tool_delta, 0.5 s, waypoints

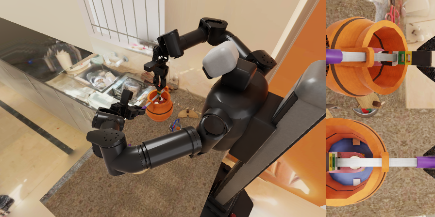R -29 728 822, -8 99 -10, -80 -1 60, 26. L -129 782 690, 48 58 66, 81 0 -59, 19. Camera 987, 0 75 66, 100 0 0

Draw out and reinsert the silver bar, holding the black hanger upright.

R500499500500500500474 L503502508500500500481
